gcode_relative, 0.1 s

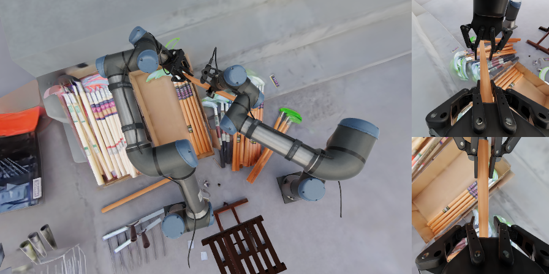R 633 14 385, 37 22 -90, 79 -58 18, 50. L 691 108 418, -29 -55 -78, -82 56 -9, 27. Camera 193 140 1295, 20 -4 -98, -24 -97 -1

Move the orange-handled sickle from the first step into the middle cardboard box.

T1 G91 G1 X-12.5 Y19.4 Z4.7 A0.7 B-0.7 C-3.8 S59.8
T2 G91 G1 X-3.1 Y16.2 Z-2.9 A0.6 B-0.8 C-3.8 S0.0
